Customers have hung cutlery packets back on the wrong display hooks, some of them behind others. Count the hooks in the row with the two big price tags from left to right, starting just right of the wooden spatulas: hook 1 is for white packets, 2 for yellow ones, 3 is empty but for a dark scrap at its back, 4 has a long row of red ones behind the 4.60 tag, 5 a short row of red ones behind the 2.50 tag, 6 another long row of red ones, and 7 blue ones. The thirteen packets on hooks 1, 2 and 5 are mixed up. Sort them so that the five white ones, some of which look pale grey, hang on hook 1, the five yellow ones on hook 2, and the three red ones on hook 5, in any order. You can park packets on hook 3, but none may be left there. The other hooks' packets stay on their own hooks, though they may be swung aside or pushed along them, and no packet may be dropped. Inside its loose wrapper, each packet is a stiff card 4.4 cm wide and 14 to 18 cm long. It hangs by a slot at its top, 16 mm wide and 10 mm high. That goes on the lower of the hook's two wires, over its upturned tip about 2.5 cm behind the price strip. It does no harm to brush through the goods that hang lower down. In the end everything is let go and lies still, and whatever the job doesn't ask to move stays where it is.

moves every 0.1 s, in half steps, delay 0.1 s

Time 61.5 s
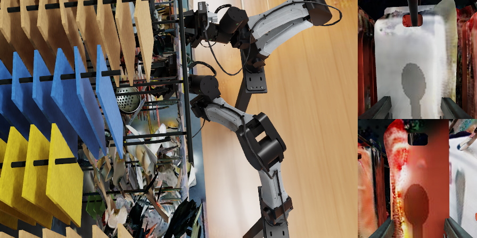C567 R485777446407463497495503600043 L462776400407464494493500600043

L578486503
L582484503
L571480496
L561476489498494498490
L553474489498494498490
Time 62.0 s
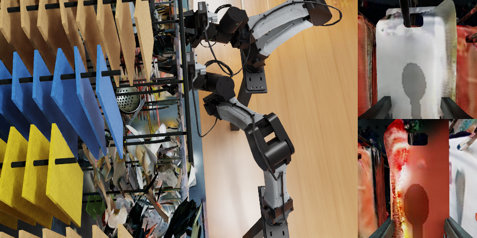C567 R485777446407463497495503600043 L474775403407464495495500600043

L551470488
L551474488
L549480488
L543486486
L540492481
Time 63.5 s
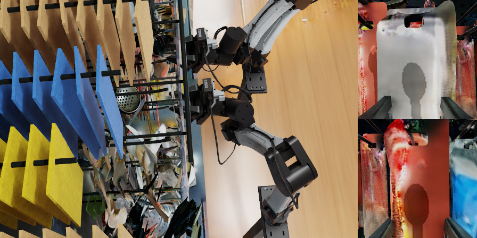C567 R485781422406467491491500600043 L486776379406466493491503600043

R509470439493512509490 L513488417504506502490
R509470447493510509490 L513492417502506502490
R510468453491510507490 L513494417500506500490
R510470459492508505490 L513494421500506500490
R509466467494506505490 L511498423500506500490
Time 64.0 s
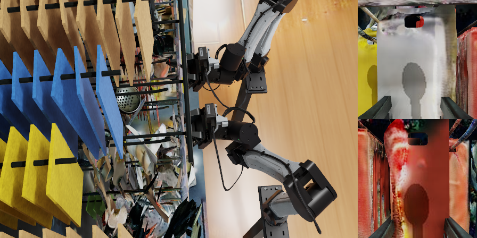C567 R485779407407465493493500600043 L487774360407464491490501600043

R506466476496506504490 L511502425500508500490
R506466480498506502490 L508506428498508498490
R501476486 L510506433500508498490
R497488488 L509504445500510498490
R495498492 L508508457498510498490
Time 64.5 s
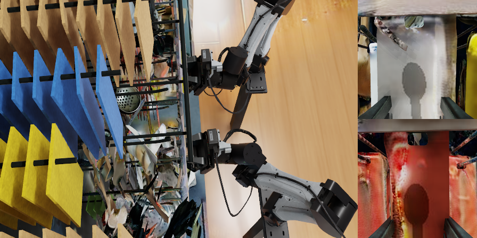C567 R486773403407462497495504600043 L488773343407463490489500599043

R495502490 L506510472498510498490
R493502491 L504508480498510498490
R491502493 L504504482500508498490
R489502493 L506498480
R491502491 L510494483
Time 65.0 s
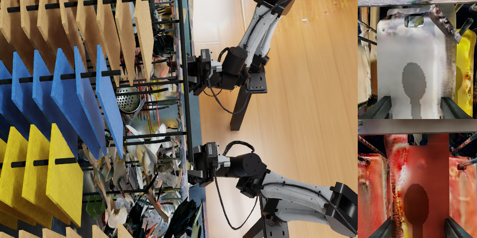C567 R486772402407462497496504600043 L487774335407465493492502600043

R491502493 L509494487
R491502491 L507492489
R493502491 L503492488
R493502491 L501490490
R495502492 L497492490
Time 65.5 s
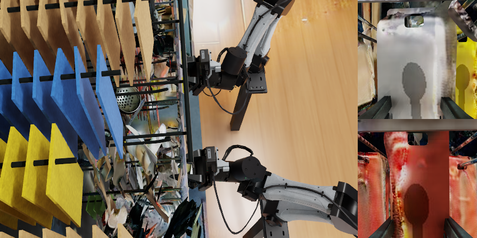C567 R486772403407463498496503600043 L487774333406466495494502600043

R495500492 L497492490
R495500492 L501490490
R495500492 L503490490
R495500492 L503490492
R495500492 L503490492
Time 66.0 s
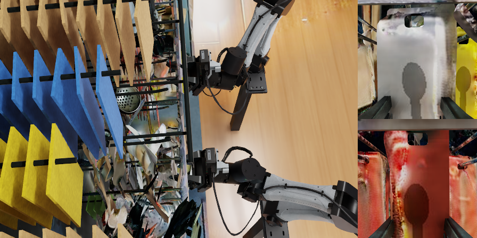C567 R485772402407463498496503600043 L486773332406465496495502600043

R495500492 L503490490
R497502492 L505490490
R497502494 L505490492
R497500494 L505490492
R497500494 L503492492
R497500494 L503492492
R497500494 L503490492
R497500494 L505490490
R497500494 L505490492
R498500496 L505490492
L503492492
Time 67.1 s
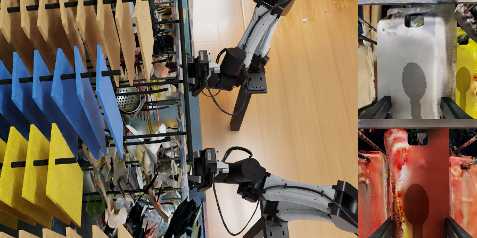C567 R485772402407463497496502600043 L486773332407465496495501600043

L503492490
L503492492
L505490492
L505490492
L505490490
L503492492
L503492492
L503492492
L505490490
L505490490
L505490492
L503492492
L503492492
L503492492
L503492492
L505490490
L505490490
L505490492
L503494492
L503492492
L503492492
L505492492
L505492492
L505490490
L503492492
L503492492
L503492492
L505490490
L505490492
L503492492
L501494492
L503494492
L503494492
L503494492
L503494492
L503494492
L501494492
L501494492
L503494492
R498502500 L501492490
R494502499 L499494488
R492502499 L497494486
R490502497 L497492484
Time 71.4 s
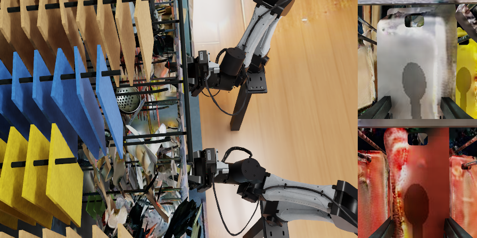C567 R484772402407463497496502600043 L486773332407465496495501600043

R490506495 L495494488
R489510493 L495496492
R485516491 L494496495
R481518490 L492498495
R485518491 L494498495
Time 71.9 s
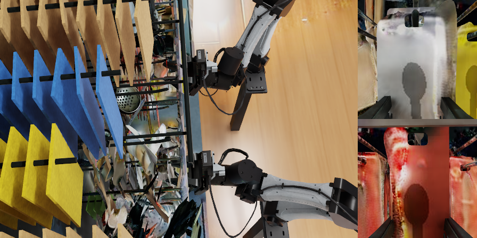C567 R483772402407463498496503600043 L484774330406466495494501600043

R485516493 L492500497
R485514493 L492502497
R485514493 L492502497
R485514493 L492502497
R485512493 L490502499
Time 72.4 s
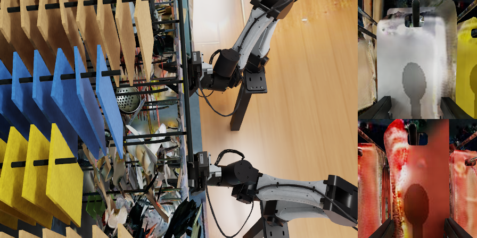C567 R480774402407463497496502600043 L482775330407465495494501600043

R484512495 L490502499
R482510494 L488500499
R483508492 L486498499
R483508492 L488498499
R483510490 L494498499
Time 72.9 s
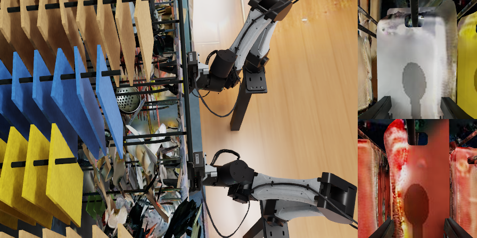C567 R477774402407462498496503600043 L479775330406465494494501600043

R481510492
R483512492
R481512492
R481512490
R481510490
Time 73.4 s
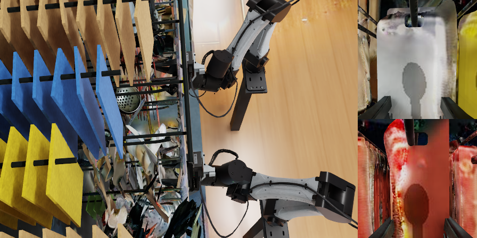C567 R475774402407462498496503600043 L478775330406465494494501600043

R487510491
R493510491
R495510494
R497510494
R497510494
R497510494
R497510494
R497510494
R496510496
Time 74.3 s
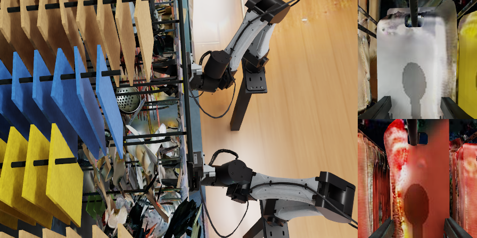C567 R473774401407463497496503600043 L478775330406465494494501600043

R498506496
hold
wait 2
R500500500500498500520 L500498500500500500520
R500500500500498500520 L500498500500500502520
R500502500500500500518 L500498500500500500518
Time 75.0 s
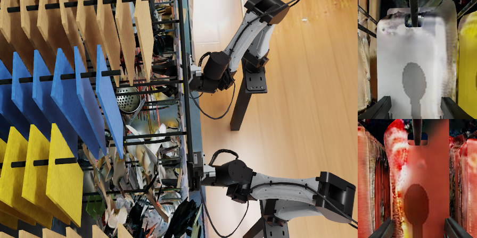C567 R472775400407463496495502600052 L478776330406465494494501600052

L500496498
L500496498
L502494498
R514502503 L520492500
R530502505 L536490501
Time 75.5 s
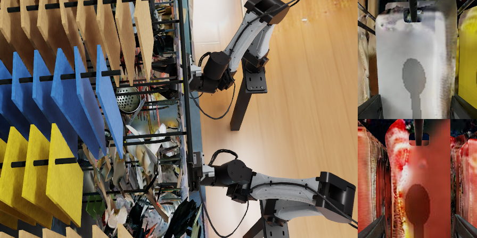C567 R472775400407463496495502600061 L478776330406467494494501600061

R556502507 L557494489
R579500513 L566508478
R579490491 L549522466
R565484469498506504500 L527526462497500494500
R539490445498508502500 L502530478497502492500
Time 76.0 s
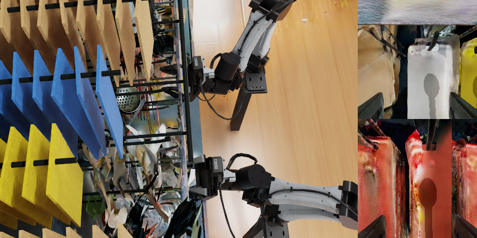C567 R483775397407463493492502600061 L491771324408461492492498600061

R520494431500508500500 L492532499497506490500
R512494433500510500500 L489530513497508492500
R512492433500508500500 L491526513497508494500
R512492431500508500500 L493522511496506496500
R511494437500506498500 L493520509496504496500
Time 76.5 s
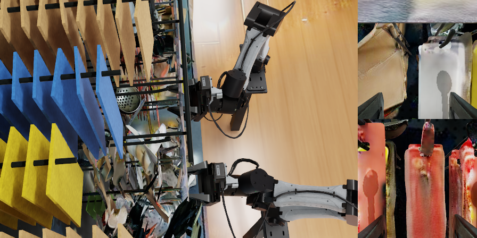C567 R486774381408462494493503600061 L491772322408462492492499600061

R509496441502506498500 L493520507496504496500
R507498446502506498500 L493520507496504496500
R505500462504506498500 L493520507496504496500
R492506475504504496500 L494520505
R481506484504504496500 L494520505
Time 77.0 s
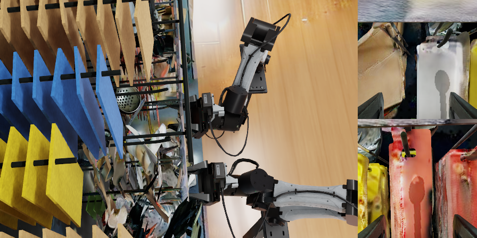C567 R487773369408461496494504600061 L491772322408462493493499600061

R483504488 L496516504
R479510490506502497500 L496510504
R474514494506502497500 L498510504
R470514495506502497500 L498510502
R477510492 L498510502
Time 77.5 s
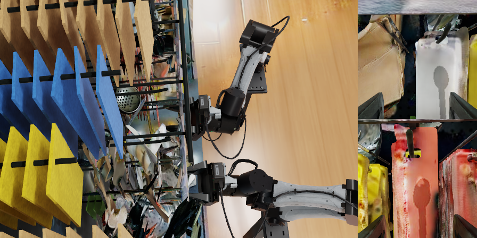C567 R484772368408462498496504600061 L491773323407463494493500600061

R481510490506498499500 L496510502
R483508488 L496510504
R479508488 L498510502
R477508488 L498510504
R483508490 L498510504
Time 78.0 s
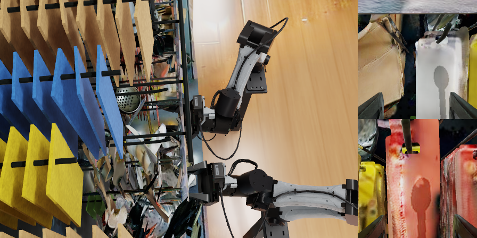C567 R480772368407462498496504600061 L491773323407463494493500600061

R491508491 L498510502
R495508492 L498510502
R497508492 L498510504
R497508492 L498510504
R497508492 L498510502
R497508492 L498510502
R497508492 L498510504
R497508492 L498510504
R497508492 L498510502
R497506494 L498510502
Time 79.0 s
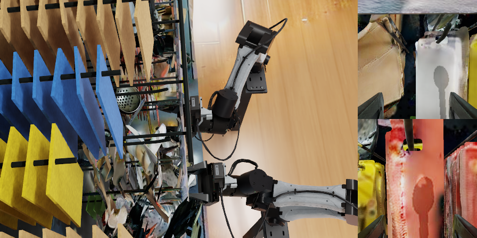C567 R479773367407462497496503600061 L491773323407463494493500600061

R498504496 L498510504
L498510504
L498510502
L498510504
L496510504
L496510504
L498510502
L498510502
L498510502
L498510504
L498510502
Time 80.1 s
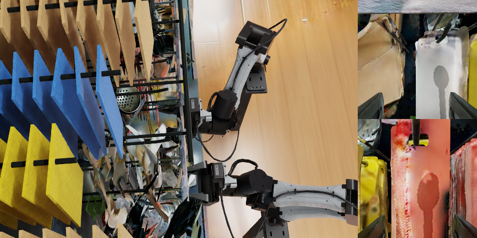C567 R479773366407463496495502600061 L491774323407463494493500600061

L498506502
L498504502
L498504502
L498504502
R500500500500500500460 L498504502
R500500500500500500460 L498504502
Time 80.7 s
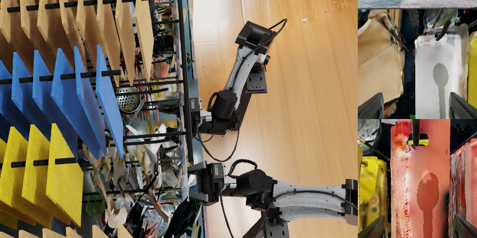C567 R479773366407463496495502600053 L491774323407464494494500600061

R500500500500500500460
R500500500500500500460
R500500500500500500460 L502496500
R500500500500500500460 L504496500
L504496500
L502496500
R514496501
R528492500 L502496500
R540486501 L504494500
R548480506 L504494500
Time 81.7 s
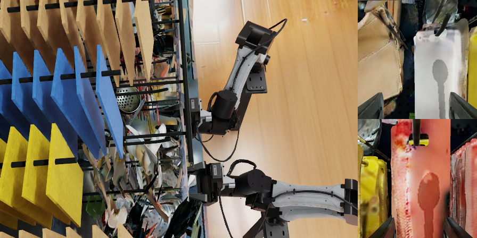C567 R479773366407463496495501600043 L490775323407465494494500600061

R551478510 L502496500
R549480516
R547484518
R547488518 L504494500
R538498529 L504496500
